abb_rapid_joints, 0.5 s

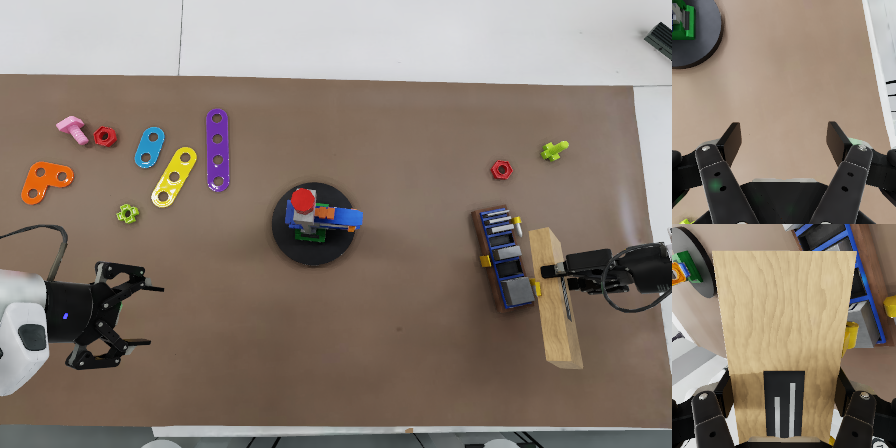R joints 7 0 -26 -125 38 97 -17, 455 -395 157, -13 69 -71, -32 -71 -63, 75. L joints 2 -21 -7 -135 -28 104 106, 398 293 204, -13 -43 -90, -99 15 7, 79. Camera 459 9 765, 16 -2 -99, 0 -100 2
T_ROB_R: MoveAbsJ [6.7,-0.5,-26.2,-125.0,37.9,97.1,-16.8], vmax, fine, tool0;
T_ROB_R: g_MoveTo 75.1;
T_ROB_L: MoveAbsJ [2.0,-21.0,-6.8,-135.3,-28.5,103.9,106.3], vmax, fine, tool0;
T_ROB_L: g_MoveTo 79.1;

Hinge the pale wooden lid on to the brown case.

T_ROB_R: MoveAbsJ [-1.5,20.7,-27.3,-109.3,48.5,82.7,-54.1], vmax, fine, tool0;
T_ROB_R: g_MoveTo 34.6;
T_ROB_L: g_MoveTo 79.3;
